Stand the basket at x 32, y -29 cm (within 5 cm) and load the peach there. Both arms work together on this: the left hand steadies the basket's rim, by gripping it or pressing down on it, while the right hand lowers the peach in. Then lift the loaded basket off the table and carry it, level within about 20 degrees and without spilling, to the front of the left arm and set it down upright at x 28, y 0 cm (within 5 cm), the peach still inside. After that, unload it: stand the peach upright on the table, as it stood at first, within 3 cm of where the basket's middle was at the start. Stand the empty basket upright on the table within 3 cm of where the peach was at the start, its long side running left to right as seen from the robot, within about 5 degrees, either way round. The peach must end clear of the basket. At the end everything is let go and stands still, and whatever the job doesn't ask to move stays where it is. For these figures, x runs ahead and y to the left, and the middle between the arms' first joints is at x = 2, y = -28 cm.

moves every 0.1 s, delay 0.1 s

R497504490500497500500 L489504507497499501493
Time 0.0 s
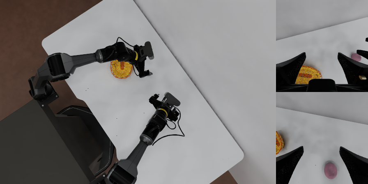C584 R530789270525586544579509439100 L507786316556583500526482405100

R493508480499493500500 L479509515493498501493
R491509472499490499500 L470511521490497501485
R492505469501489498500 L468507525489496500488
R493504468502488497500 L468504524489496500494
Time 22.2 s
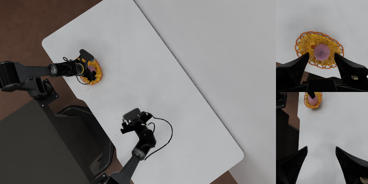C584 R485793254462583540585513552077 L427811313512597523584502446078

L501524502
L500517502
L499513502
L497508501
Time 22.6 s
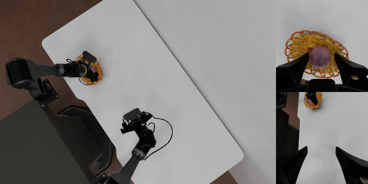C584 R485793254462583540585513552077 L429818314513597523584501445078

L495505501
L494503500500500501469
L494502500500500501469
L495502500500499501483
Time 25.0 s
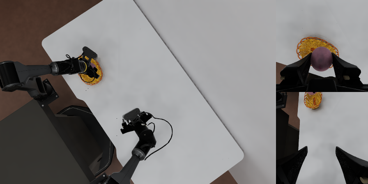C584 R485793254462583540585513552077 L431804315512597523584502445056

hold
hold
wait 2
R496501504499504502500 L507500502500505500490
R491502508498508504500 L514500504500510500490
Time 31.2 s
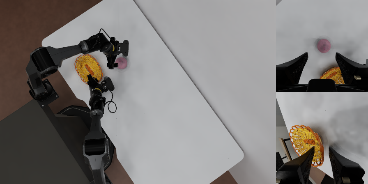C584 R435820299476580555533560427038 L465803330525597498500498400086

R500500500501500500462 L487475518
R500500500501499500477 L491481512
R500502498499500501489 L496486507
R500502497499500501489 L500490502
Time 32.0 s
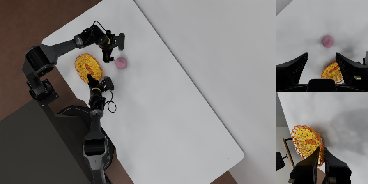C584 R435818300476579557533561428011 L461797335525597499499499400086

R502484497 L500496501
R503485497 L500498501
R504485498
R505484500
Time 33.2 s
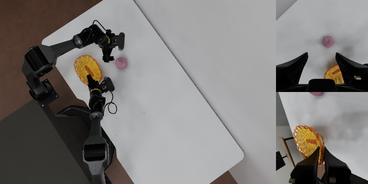C584 R436812297475581554534559427010 L461795335525597499498500400086

R504492503
R504493503
R502495502
R501498501
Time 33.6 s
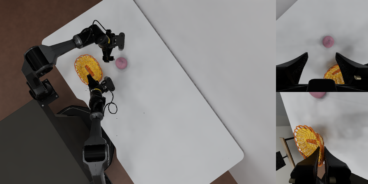C584 R436810297476580555534560427010 L461795335525597499498500400086

hold
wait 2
R512499491
R523498482
R531498475
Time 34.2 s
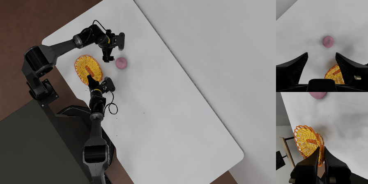C584 R438810295476580554535560428010 L461795335525597499498500400086

R536497475
R535497475
R526498482
R525498481
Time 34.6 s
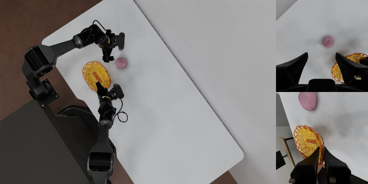C584 R449808287475580555534560428010 L461795335525597499498500400086

R527498478
R530498473
R523499479
R523500478
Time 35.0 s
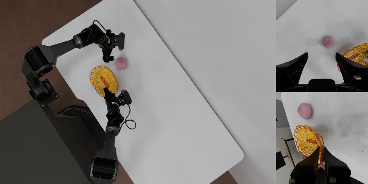C584 R460807280477580556534561428010 L461795335525597499498500400086

R525500476
R527500472
R522500478
R522500478
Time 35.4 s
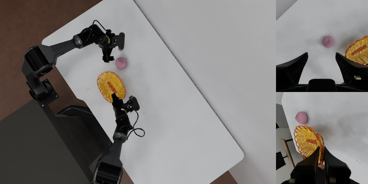C584 R469807273477580556534560428010 L461795335525597499498500400086

R524500476501498502490
R526500473501498502490
R520501479
R520501479
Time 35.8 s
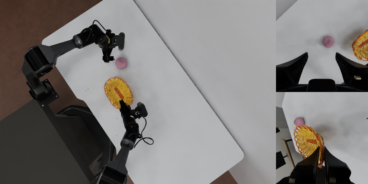C584 R478806266477579557534561429010 L461795335525597499498500400086

R523502476
R527502472501499503490
R520502478
R520502478501498502490
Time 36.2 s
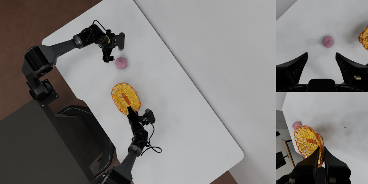C584 R488807258477579557534562429010 L461795335525597499498500400086

R522502477501498502490
R526503473502498502490
R519504478501498502490
R519505477501497502490
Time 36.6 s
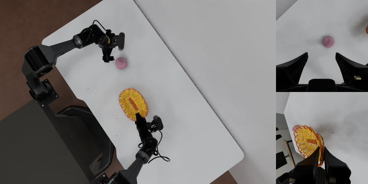C584 R498806250477577559533563430010 L461795335525597499498500400086

R520506475501497503490
R526507472501498503490
R520505480501498502490
R521505480501498502490
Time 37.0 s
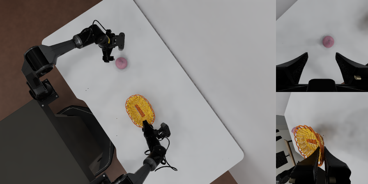C584 R507807242476577560532564430010 L461795335525597499498500400086

R523505478501497503490
R528505474502497503490
R520504480501498502490
R520507480502498502490
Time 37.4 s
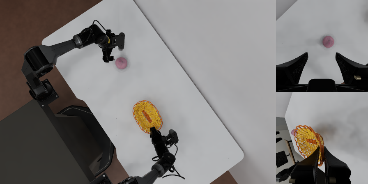C584 R516808235476576560532565431010 L461795335525597499498500400086

R522509479502498503490
R524510477502498503490
R516519483501498502490
R508527490501497502490
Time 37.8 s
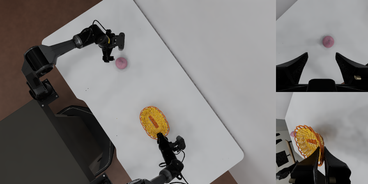C584 R525810228476575561532566432010 L461795335525597499498500400086

R501527496501497502490
R499523500
R500514502
R501509502
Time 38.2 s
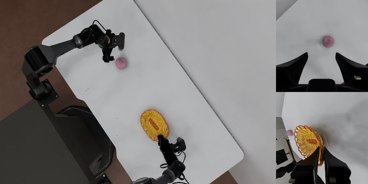C584 R526818225473575560533566432010 L461795335525597499498500400086

R501507503
R501506503
R501505502502501501523
R500504502501501501523
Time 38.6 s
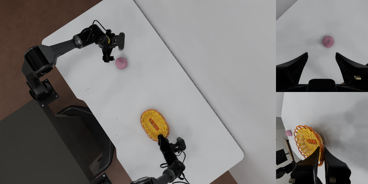C584 R526819225473575560533566433012 L461795335525597499498500400086

R500504502501501501517
R499504502
R499504502
R499503501
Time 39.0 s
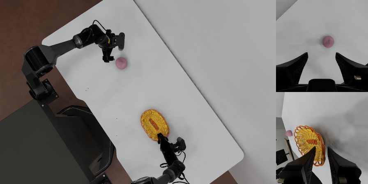C584 R526819226473575561533566433031 L461795335525597499498500400086

R499502501
R503493493
R506483485
R510472476
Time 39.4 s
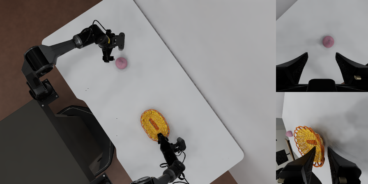C584 R527819225473574561532567433031 L461795335525597499498500400086

R511463471
R509465474
R506470478
R502481487
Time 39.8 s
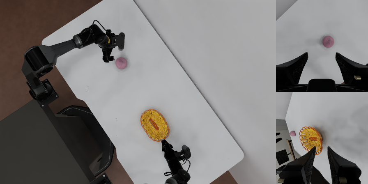C584 R531810217474574562532567433031 L461795335525597499498500400086

R499489493
R498493497
R498495498
R499495498
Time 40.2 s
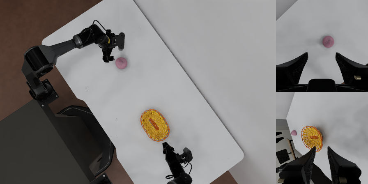C584 R532807215474574562532567433031 L461795335525597499498500400086

R499495498
R499496499
R499497499
hold
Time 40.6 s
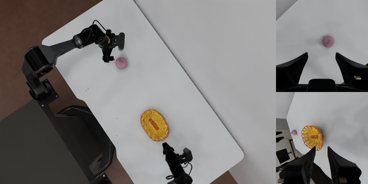C584 R531806215473574561532567433031 L461795335525597499498500400086

hold
hold
hold
hold
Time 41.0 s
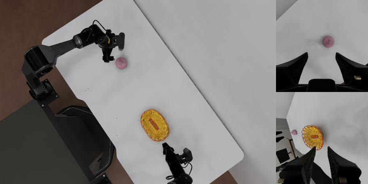C584 R531806214473574561532567433031 L461795335525597499498500400086

hold
hold
hold
hold
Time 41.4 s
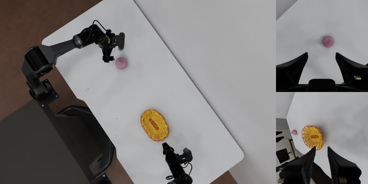C584 R531806214473574561532567433031 L461795335525597499498500400086

hold
hold
hold
hold
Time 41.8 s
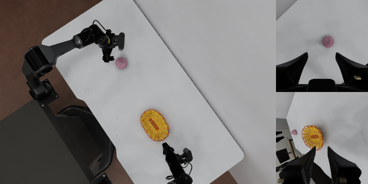C584 R531806214473574561532567433031 L461795335525597499498500400086

done
